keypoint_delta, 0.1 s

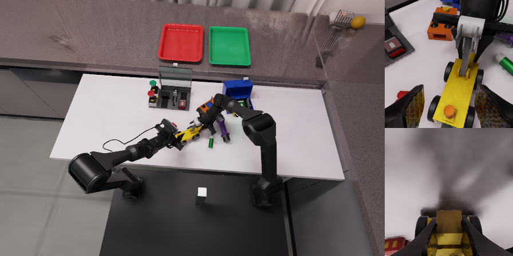R 62 962 486, -42 88 -22, 47 1 -88, 22. L -46 867 423, 52 57 63, 74 7 -67, 51. Camera 995, 2 89 46, 100 -2 0

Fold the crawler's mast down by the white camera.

R500500500510500480489500519 L515439520493524475493521488
